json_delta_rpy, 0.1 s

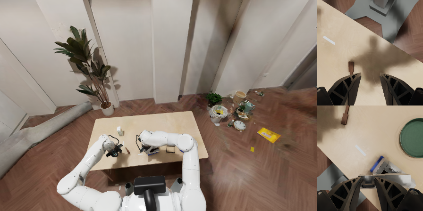R 434 46 152, 11 13 -99, 77 -64 0, 20. L 419 292 123, 2 -17 -99, -55 82 -15, 30. Camera -78 -30 1257, 68 -5 -73, -7 -100 0

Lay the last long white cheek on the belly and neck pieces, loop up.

{"right": {"position": {"x": 2.0, "y": -3.9, "z": -2.3}, "rotation": {"roll": 0.3, "pitch": -0.2, "yaw": -3.9}, "grip": 0.00}}
